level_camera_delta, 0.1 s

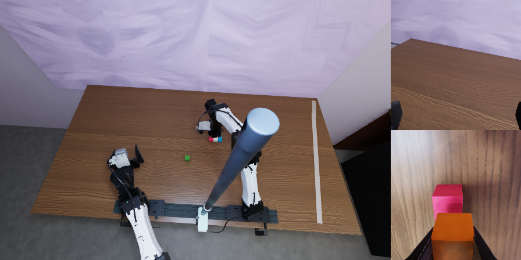R 124 953 502, 0 100 0, 6 0 100, 24. L -300 803 340, -23 11 97, 97 -7 24, 96. Camera 1009, 2 87 49, 100 -2 0

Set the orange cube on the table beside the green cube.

R476461483502500501476 L500500500500500500501
